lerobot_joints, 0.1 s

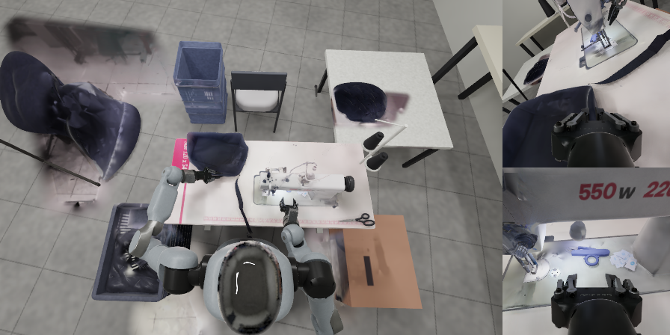R joints -102 73 17 127 26 -37 31, 363 -217 36, 74 -8 -67, -11 -99 0, 56. L joints 56 -48 -12 -77 3 -27 62, 493 166 35, 24 -80 -54, -87 7 -49, 13. Camera 51 9 1337, 35 -1 -94, 3 -100 2
{"right_j1.pos": -101.6, "right_j2.pos": 73.0, "right_j3.pos": 17.3, "right_j4.pos": 126.6, "right_j5.pos": 26.0, "right_j6.pos": -36.7, "right_j7.pos": 31.1, "right_grip.pos": 55, "left_j1.pos": 55.5, "left_j2.pos": -47.9, "left_j3.pos": -11.8, "left_j4.pos": -77.1, "left_j5.pos": 3.2, "left_j6.pos": -27.0, "left_j7.pos": 61.7, "left_grip.pos": 13}

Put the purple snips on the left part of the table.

{"right_j1.pos": -100.9, "right_j2.pos": 71.6, "right_j3.pos": 16.3, "right_j4.pos": 126.5, "right_j5.pos": 27.0, "right_j6.pos": -36.4, "right_j7.pos": 32.4, "right_grip.pos": 53, "left_j1.pos": 55.5, "left_j2.pos": -47.9, "left_j3.pos": -11.8, "left_j4.pos": -77.1, "left_j5.pos": 3.2, "left_j6.pos": -27.0, "left_j7.pos": 61.7, "left_grip.pos": 0}
